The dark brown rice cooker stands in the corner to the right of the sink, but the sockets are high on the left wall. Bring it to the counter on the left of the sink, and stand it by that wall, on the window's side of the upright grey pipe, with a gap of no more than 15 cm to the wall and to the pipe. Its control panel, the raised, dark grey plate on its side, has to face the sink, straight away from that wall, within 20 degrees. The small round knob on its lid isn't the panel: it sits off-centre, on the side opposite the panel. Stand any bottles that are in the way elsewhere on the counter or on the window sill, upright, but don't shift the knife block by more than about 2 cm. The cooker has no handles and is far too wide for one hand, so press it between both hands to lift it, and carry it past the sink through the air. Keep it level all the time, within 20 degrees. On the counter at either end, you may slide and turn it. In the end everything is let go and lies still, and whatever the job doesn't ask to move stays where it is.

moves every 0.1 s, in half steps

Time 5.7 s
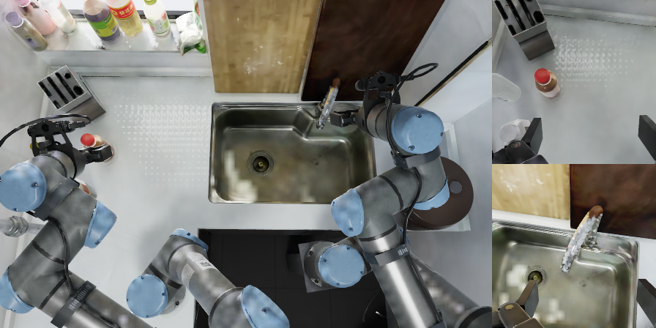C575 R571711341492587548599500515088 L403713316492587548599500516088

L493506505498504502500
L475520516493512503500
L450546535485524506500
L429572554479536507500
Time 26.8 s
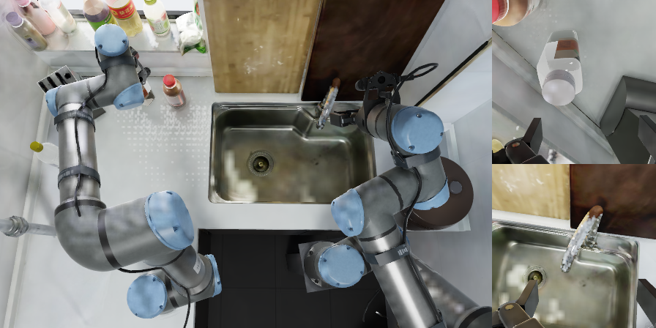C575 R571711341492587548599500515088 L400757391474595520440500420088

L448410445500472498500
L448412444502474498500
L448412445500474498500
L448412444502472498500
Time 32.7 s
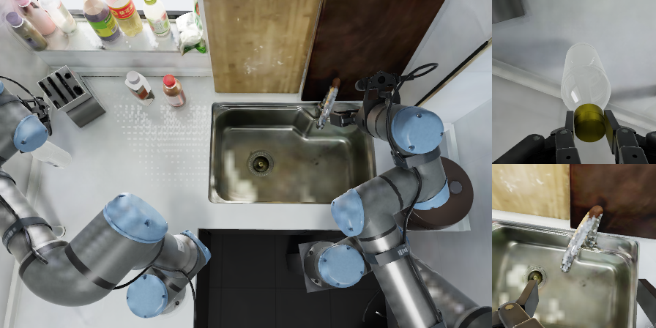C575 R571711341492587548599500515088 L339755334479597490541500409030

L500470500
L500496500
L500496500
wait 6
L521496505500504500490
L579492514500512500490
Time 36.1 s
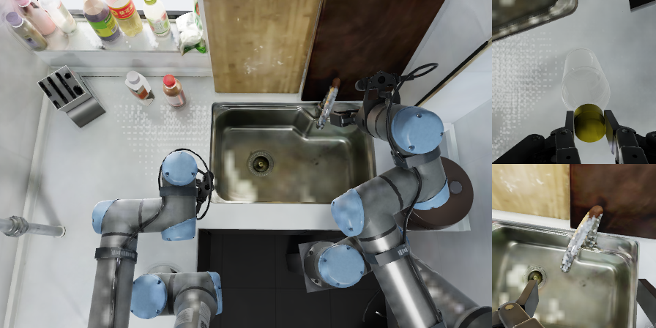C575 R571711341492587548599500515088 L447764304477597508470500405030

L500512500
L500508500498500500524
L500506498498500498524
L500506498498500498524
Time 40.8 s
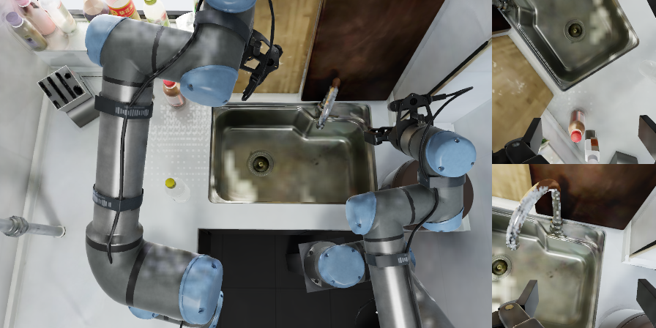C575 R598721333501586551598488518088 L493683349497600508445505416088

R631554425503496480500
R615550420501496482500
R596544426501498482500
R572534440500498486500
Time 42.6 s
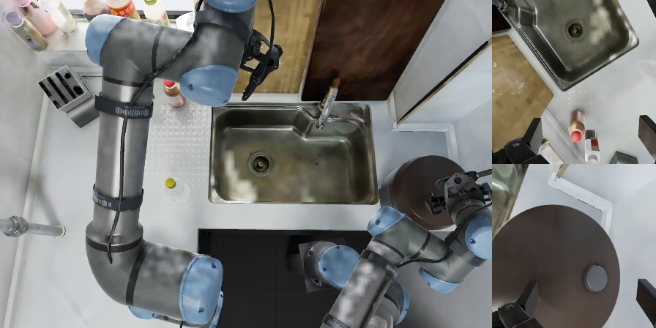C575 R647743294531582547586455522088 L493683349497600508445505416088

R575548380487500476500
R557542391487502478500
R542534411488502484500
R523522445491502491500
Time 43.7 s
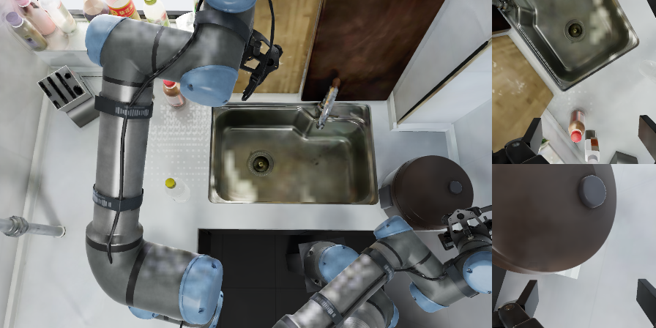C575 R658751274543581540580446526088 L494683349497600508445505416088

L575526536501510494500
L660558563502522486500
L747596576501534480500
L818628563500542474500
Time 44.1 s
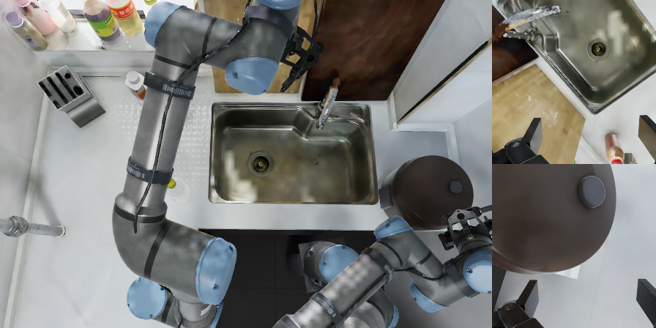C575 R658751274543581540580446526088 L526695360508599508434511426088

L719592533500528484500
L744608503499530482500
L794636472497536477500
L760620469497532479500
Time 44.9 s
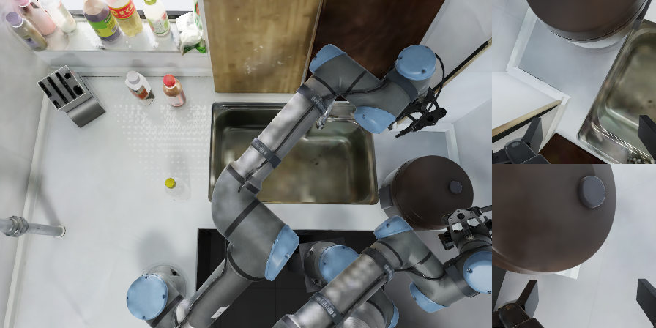C575 R658751274543581540580446526088 L616739346533594496414528457088

L643592411496520489500
L642594404494520489500
L559540456497508495500
L514510490
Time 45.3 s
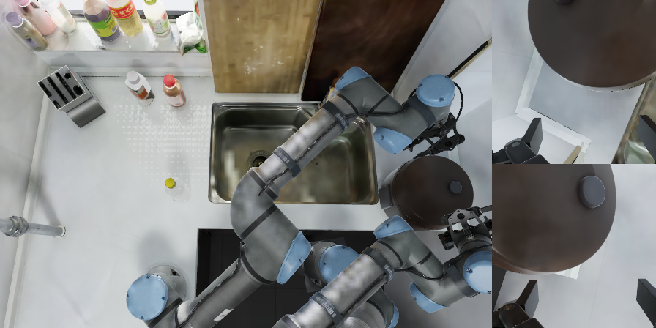C575 R658751274543581540580446526088 L635752333537592490412531464088

hold
hold
hold
R500500488500500500460 L500494490502500500460
R502498476500500500460 L499488480502500500460
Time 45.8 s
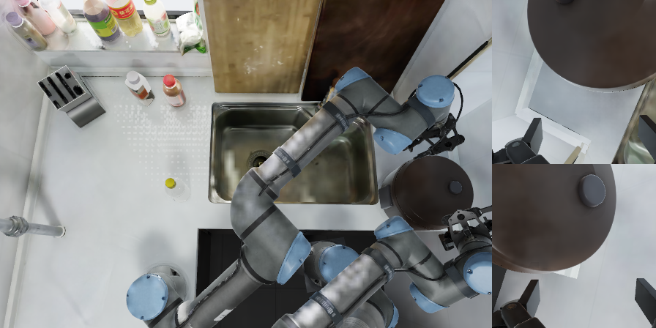C575 R658751273543581540580445526077 L636752332537593491412531464080

R502496476500500500460 L497486477500500500460
R502510484500500500460 L497494491500500498460
R502524490500498500460 L497512504500500498460
R503534490500500500460 L495520509502500500460
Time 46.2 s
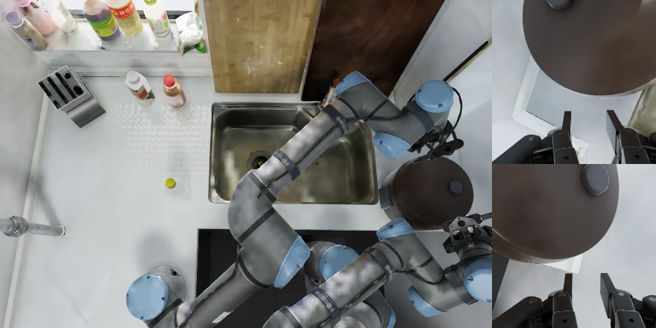C575 R658753270543581540580445526020 L635754331537592490412531464027

R503534490500500500473 L495520509500500500466
R503534490500500500488 L495522509500500500480
R502534488 L494524511500500498492
R502534490 L494520511
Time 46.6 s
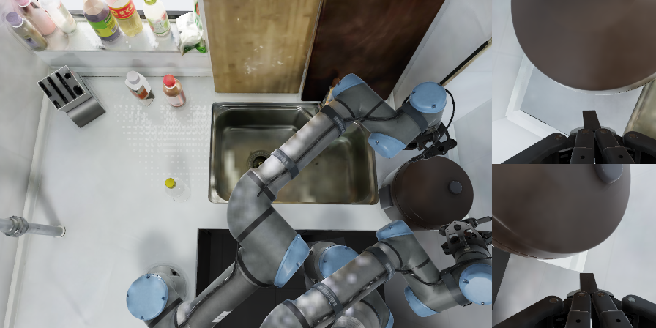C575 R659759268543581540579445526000 L635760332537593490412531464000

R501528492 L495514507
R501530496 L497516504
R498530498 L500520500
R498536500 L500522500
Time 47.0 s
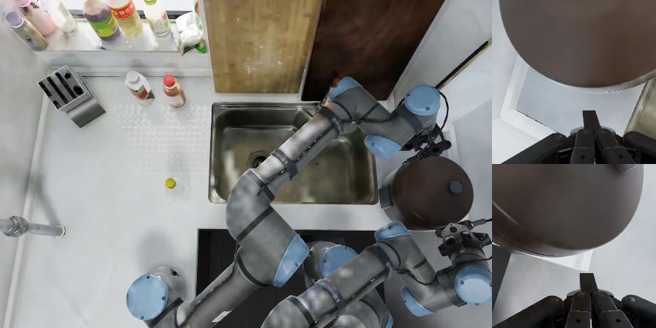C575 R659764267543581540579445526000 L634765333537592490412531464000

R498534500 L500522500
R500536500 L498522500
R498536500 L498522500
R498536500 L498522498
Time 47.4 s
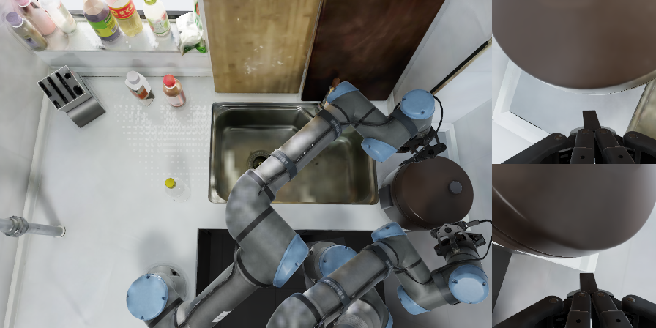C575 R659770267543581540579445526000 L634771333537592490412531464000

R498532500 L500520500
R500522500 L500508500
R498520502 L500506498
R498520502 L500514498
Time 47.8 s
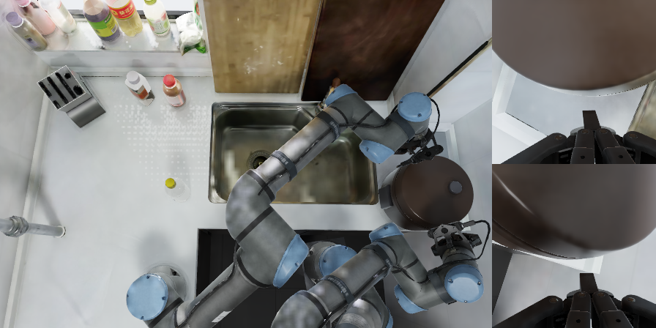C575 R659774267543581540579445526000 L634774333537592490412531464000

R498524502 L500516498
R498522502 L500514498
R498520502 L499516496
R498518502 L500514498
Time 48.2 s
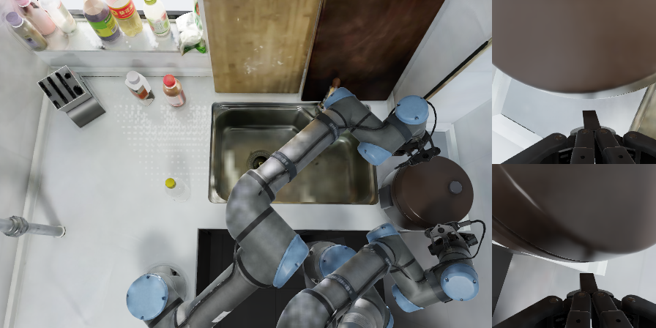C575 R659777268543581540579445526000 L634777333537592491412532464000

R498514500 L500508498
R498514500 L502506498
R498514502 L501510496
R498514502 L501510496
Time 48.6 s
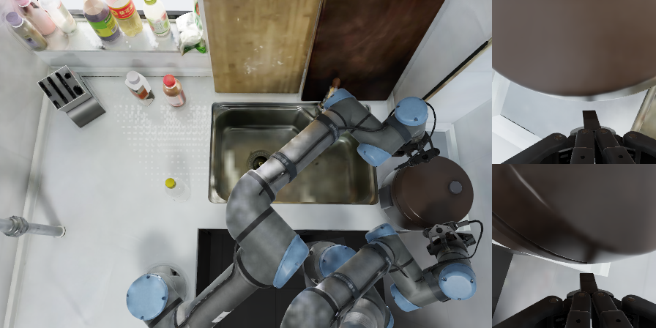C575 R659779268543581540579445526000 L635779332537592491412532464000

R498512502 L500514498
R498512502 L500510498
R497510504 L501508496
R495508503 L501508494
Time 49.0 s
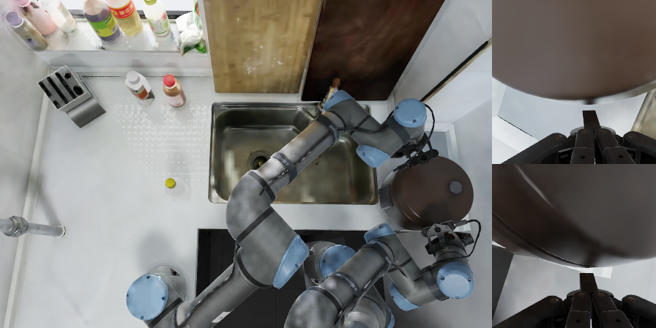C575 R659781269543581540579445526000 L635780332537592491412532464000

R495506503 L501506494
R498504502 L501502496
R497502504 L501502496
R497502504 L503498496
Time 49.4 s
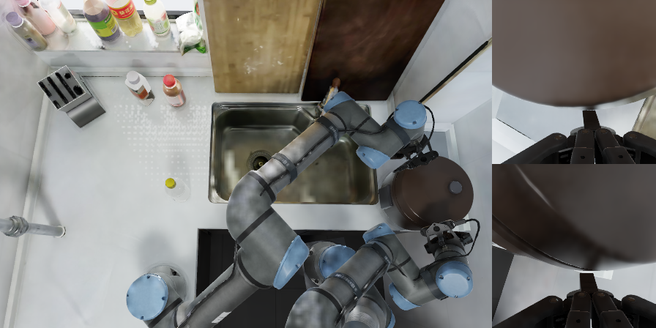C575 R659781269543581540579445526000 L635781331537592491412532464000

R497502506 L503498494
R497502504 L501498496
R497502504 L501498496
L501498496
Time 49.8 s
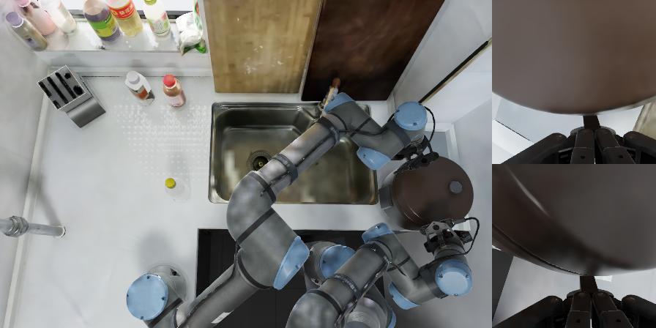C575 R658781270543581540579445526000 L635781330537592490412531464000

R496502501 L503496494
R496502501 L503496494
R495502503 L503494494
R497502504 L503494492
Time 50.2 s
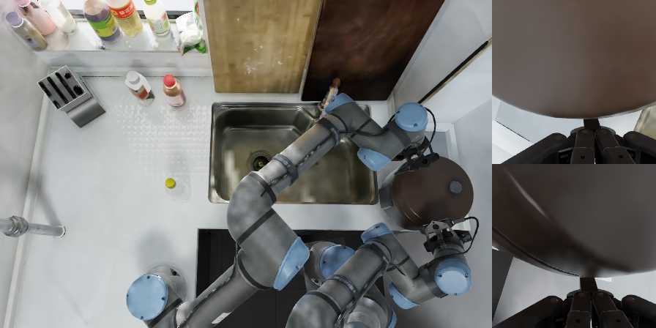C575 R658781270543581540579445526000 L635782330537592491412531464000

R497502504 L503494492
R497502504 L503494492
R495502503 L503494492
R495502503 L503494492
R495502503 L503494492
R497502504 L501494492
R497502504 L501494492
R497502504 L503494492
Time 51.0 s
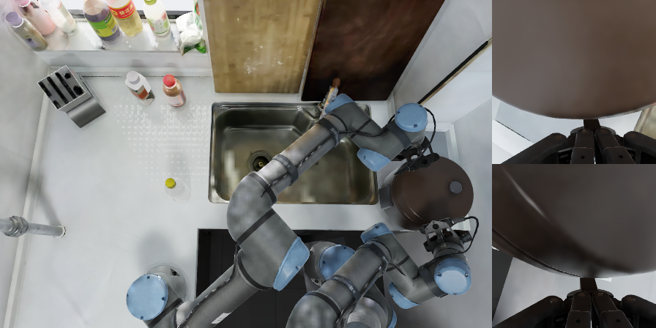C575 R658781270543581540579445526000 L635782330537592491412532464000

R495502503 L503494492
R495502503 L503494492
R495502503 L503494492
R497502504 L503494492
R497502504 L503494492
R497500504 L503494490
R497500504 L506492489
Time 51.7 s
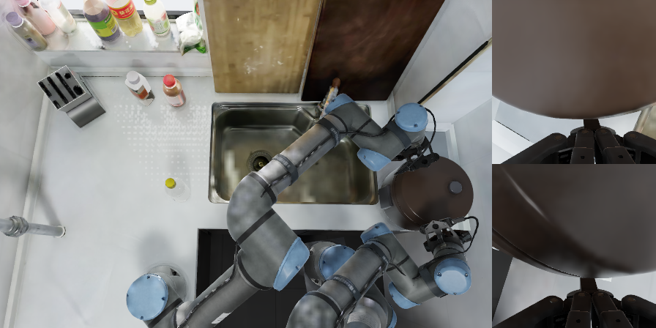C575 R658781270543581540579445526000 L635782330537593491412531464000

R497500504 L506492489
R497498504 L506490487
R497498506 L508490487
R497498506 L508488485
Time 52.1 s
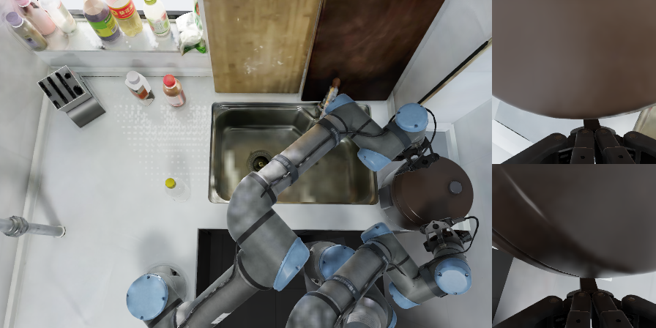C575 R658781270543581539580445526000 L635781330537593491412531463000

R497496506 L508486485
R497492508 L508486485
R497486508 L508480485
R499480508 L508476485
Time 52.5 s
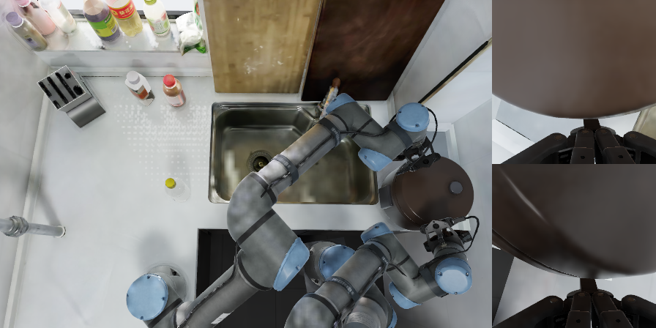C575 R658780270543581539580446526000 L635780330536593491412531463000

R499472508 L509466483
R499464508 L509456483
R499454508 L510442485
R499448508 L510434485
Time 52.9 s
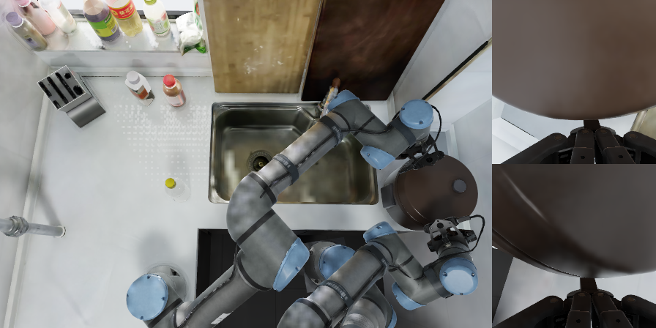C575 R658774270543581539580446526000 L635775330536593491412531463000

R499462508 L508450485
R499480508 L507470483
R497496508 L507484483
R497496508 L509486483
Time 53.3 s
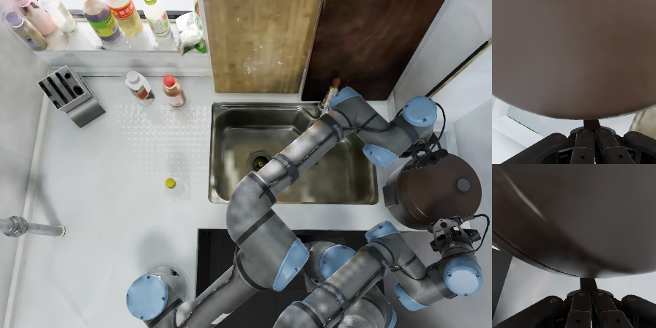C575 R658771270543581539580445526000 L635772330536593491412531463000

R497496508 L509486483
R497496508 L509486483
R497496508 L509486483
R497496508 L509484483
R494484513 L500472488
R489472519502494500500 L491460493500500498500
R484456526502492500500 L480446499500496498500
R480454527502490500500 L476444498498494498500
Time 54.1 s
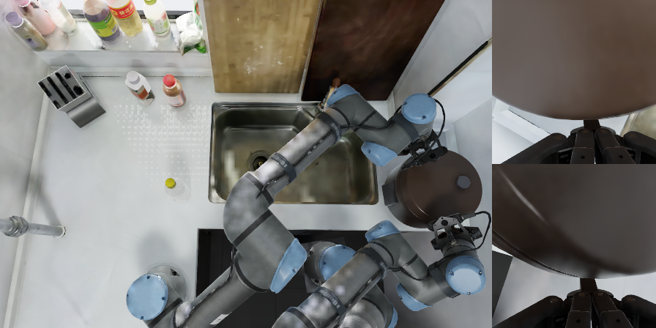C575 R657767272542582540579446528000 L632767331536593492413531461000

R475444535502490500500 L467436503498492498500
R474438537502488500500 L463428504498492498500
R469430542504486499500 L456420508500492498500
R467428542504486501500 L454416509498490498500
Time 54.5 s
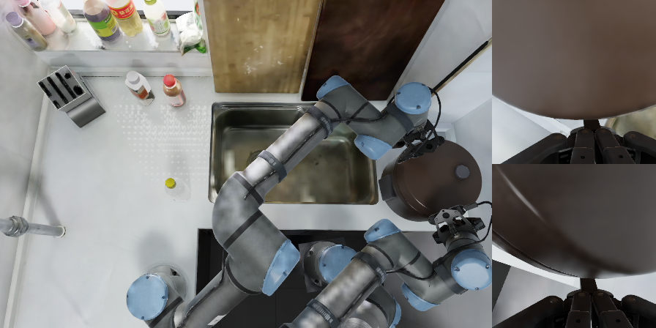C575 R652756277539582542577446533000 L624756335537593495416531456000

R463424545502486500500 L450416511498490498500
R463424545502486500500 L450416511498490498500
R461426547502484498500 L448416512501490496500
R461428547504484501500 L448418512500488498500
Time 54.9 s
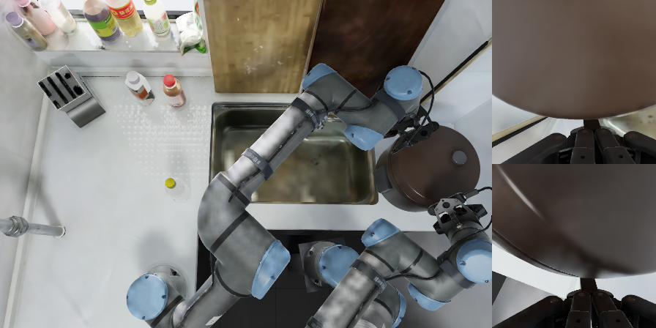C575 R646743285536581546574445539000 L613744340537593498420531449000

R460428549502484500500 L446418512500488498500
R458430548502486500500 L446420510498488498500
R456430550502484500500 L444418512501488496500
R456432550502484500500 L444424512499488496500
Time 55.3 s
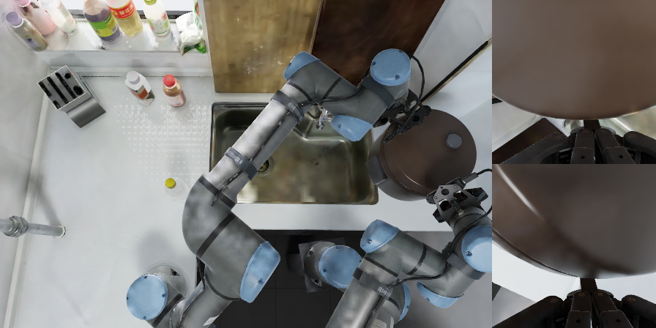C575 R639731292532581548570445545000 L602731345537593501425531442000

R454434550502484500500 L444424512500488498500
R454436552502484500500 L442424511498488498500
R452436551504484503500 L440424511500488498500
R449438553502484502500 L439426513501488496500
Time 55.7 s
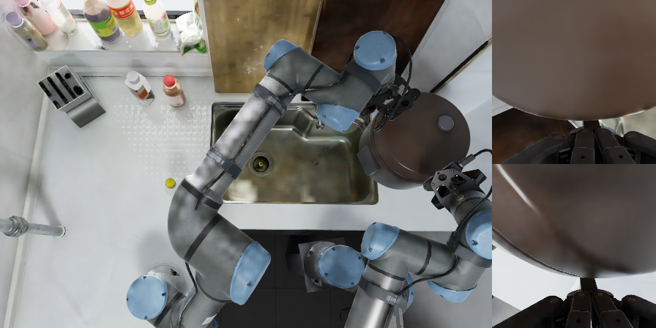C575 R632720301527581551566445551000 L590720350536593504430530436000

R449444553502484502500 L442430511501488496500
R450446551502484500500 L442436511499488496500
R457456546502486502500 L451444505498490498500
R457460540502486500500 L457448504501492496500
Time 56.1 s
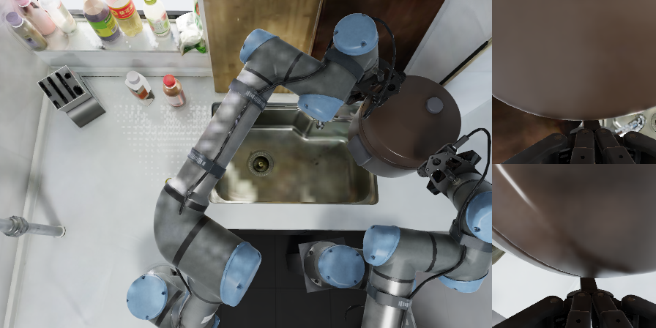C575 R624711309523581554561445557000 L578712354536593507436530430000

R464468535502488502500 L465454501501492496500
R465470531502490502500 L470458499501494496500
R479482521502494502500 L487472494
R486492512 L500478490
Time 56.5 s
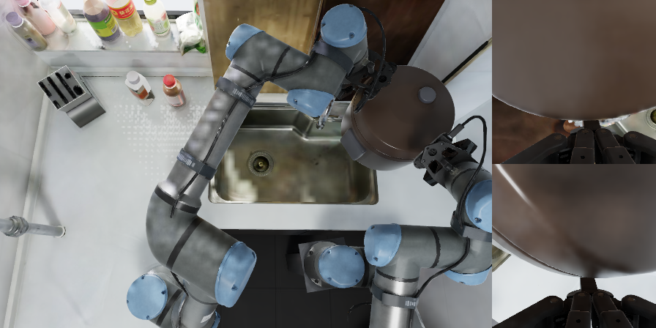C575 R620707313520581555559445560000 L572708356536593509439531427000

R493498505 L508484485
R493498505 L508486485
R493498505 L508486485
R493498505 L510486485
R493498505 L510486485
R493498505 L510486485
R493498505 L510488485
R493498505 L510488485
R486492510 L500482488500500498500
R481486517502494502500 L489476492500498498500
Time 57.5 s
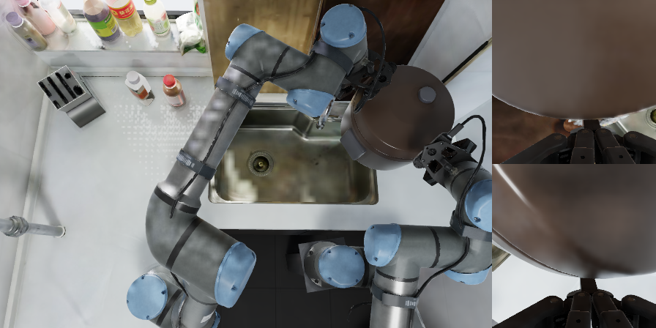C575 R619707314520581555559445560000 L571707356536593510439531427000

R474482522502492502500 L481470495500496498500
R474482522502490502500 L481470495501496496500
R474482522502492500500 L480470497501496496500
R476482523500492500500 L481470495501496496500
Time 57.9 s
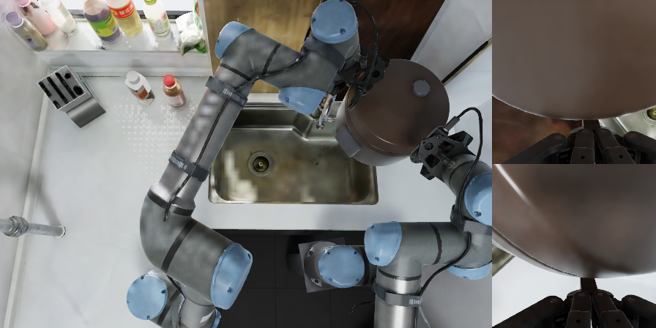C575 R616704317518581556556445562000 L566704358535593511442531425000

R476482523500494502500 L482470497
R477482521502494502500 L480470497501496496500
R475484520502492502500 L480472497498496498500
R472484522502492500500 L478472497500494498500
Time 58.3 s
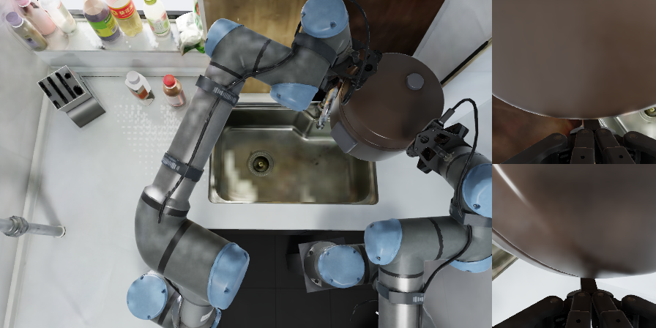C575 R613701320516581556554445564000 L561701359535593512445531422000

R474482522500492500500 L478474497500496498500
R472484524500492502500 L478478499501496496500
R472484522500492502500 L480474497501496496500
R470486522502492502500 L478474497501494496500
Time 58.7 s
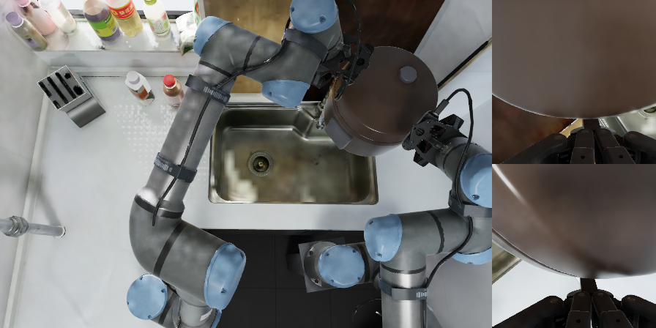C575 R609699324514581556551445566000 L556699361535593514448531420000

R472484522502492502500 L478474497
R474484522502492502500 L481476495500496498500
R472484522502492502500 L480476497500496498500
R470486522502492500500 L478476497500494498500
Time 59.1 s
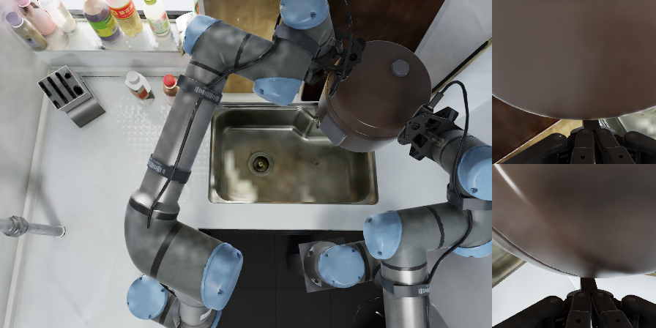C575 R605696327511581557548445568000 L551697362534593515451531418000

R470486524502492500500 L476474496501496496500
R470486524500492502500 L477476494501496496500
R470486524500492502500 L479478495501496496500
R470488522500492502500 L479478495500494498500
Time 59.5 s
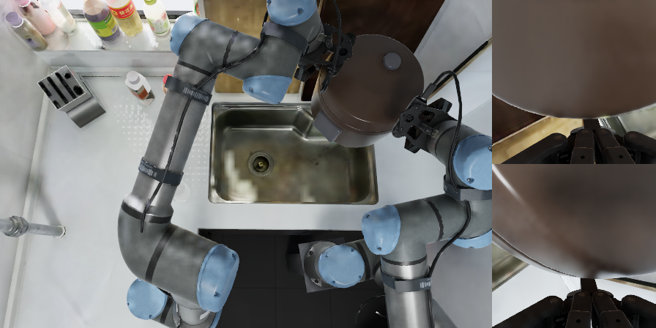C575 R601694331509581557546445570000 L545694364534593516455531416000

R470488522502492502500 L478478497
R472488522502492502500 L481478495500496498500
R468488521502492502500 L478476497501496496500
R468488521502490500500 L477478494501494496500
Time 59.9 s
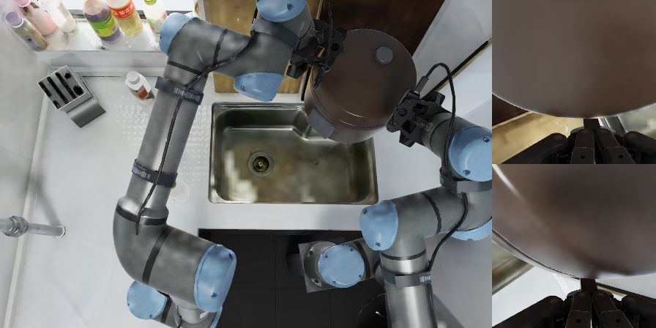C575 R597693334507581558543445572000 L540692365533593517458531415000

R466488523502490502500 L477480494500494498500
R468488523502490502500 L479482495500494498500
R466488523502492502500 L476482496500494498500
R466488523502492502500 L477480494503494496500
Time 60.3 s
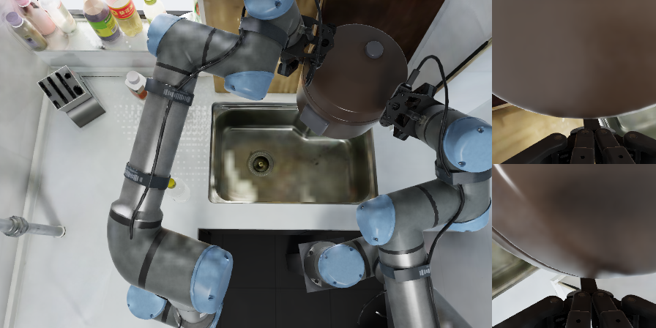C575 R592691338504581558539445574000 L534691366532593519462530413000

R466488523502492502500 L477480494503494496500
R468490521500490502500 L481482495
R466492521500490502500 L478482497500496498500
R466492521502490502500 L479484495500494498500
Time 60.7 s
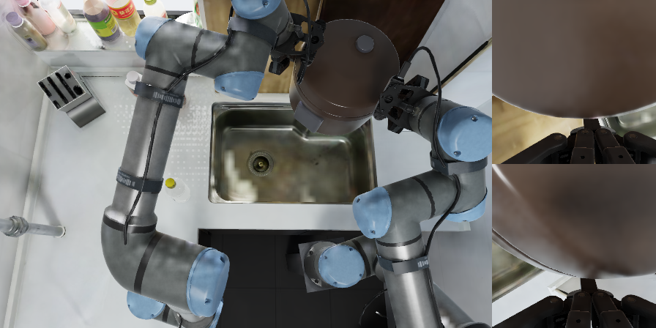C575 R588690341502581558536445576000 L528690367531593520466531411000

R464492521502490502500 L477484494500494498500
R464492521502490502500 L477484494501494496500
R462492523500490502500 L477486494501494496500
R464492523502492502500 L477486494501494496500
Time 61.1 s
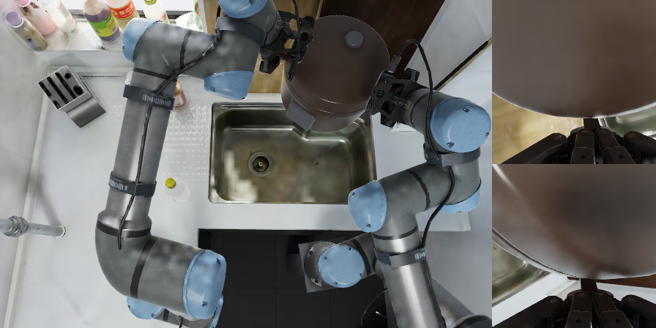C575 R583689345499581558532445577000 L522689367530593522471531409000

R464490521502492502500 L477484494502494498500
R465492519502492502500 L479484495
R465494519502490502500 L479486493502494498500
R464496521502490502500 L479488495501494496500
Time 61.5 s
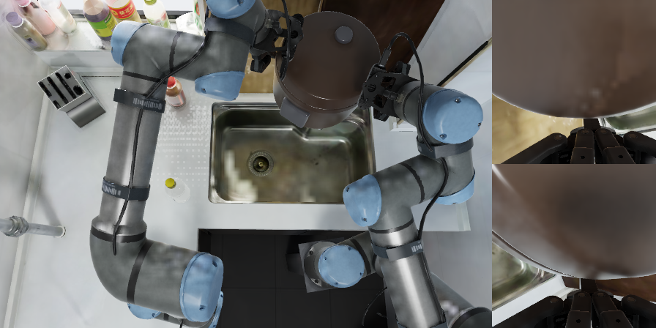C575 R579689348496581558529445578000 L517689368529593523474531408000

R462496521502490502500 L477488494501494496500
R460496520500490502500 L477488494500494498500
R463494519500490502500 L477488492502494498500
R463494519502490502500 L477490492502494498500
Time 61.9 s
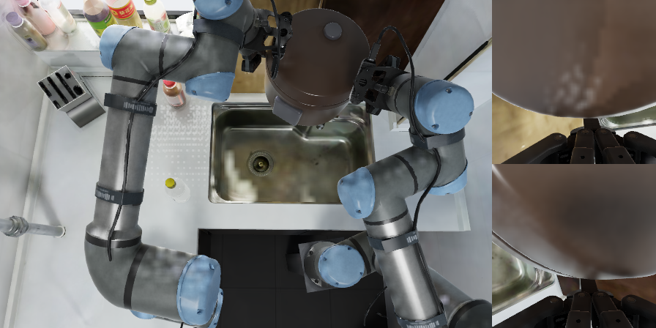C575 R574689352494582558525445580000 L511688368527593525479531407000

R461494518502490502500 L477488494503494496500
R463496519502490502500 L479488495501494496500
R463498519500490502500 L479490493500494498500
R463498517502490502500 L481492491500496498500
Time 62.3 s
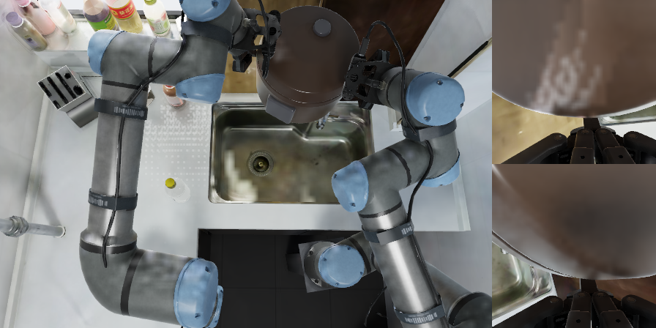C575 R569689355491581557521445581000 L505688368526593526484531406000

R461498516502490502500 L479494491500494498500
R461498516502490502500 L479494491503494496500
R461500516500490502500 L479492493503494496500
R459498516499490504500 L477492492502494498500
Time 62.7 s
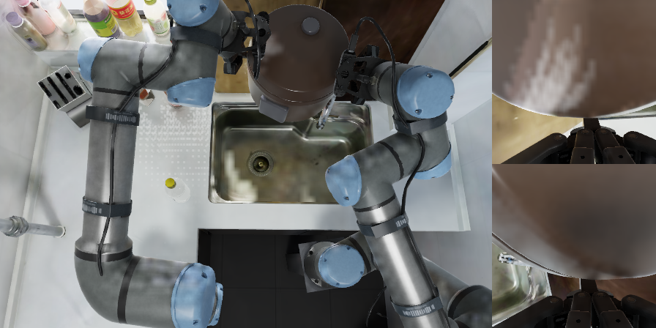C575 R564689358488581557517445582000 L499689368525593527488531406000

R459498518499490504500 L479490493500494498500
R461498516502490502500 L479492493500494498500
R461498514502488502500 L481494491503494496500
R461500514502488502500 L481496491503494496500
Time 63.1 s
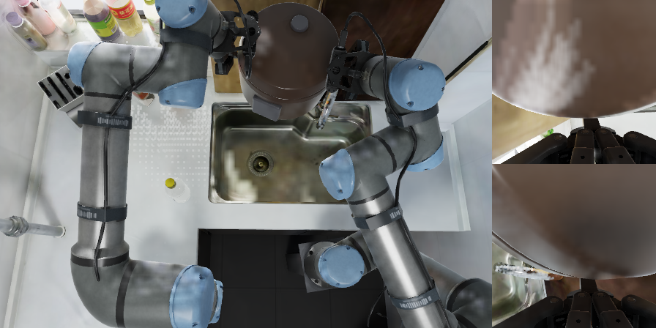C575 R559690361485581556513445583000 L494689368524593528493531405000

R459504514500490502500 L479496489502494498500
R459500514502490502500 L479494491500494498500
R459498514502490502500 L479496491500494498500
R459500514501488504500 L481496491503494496500
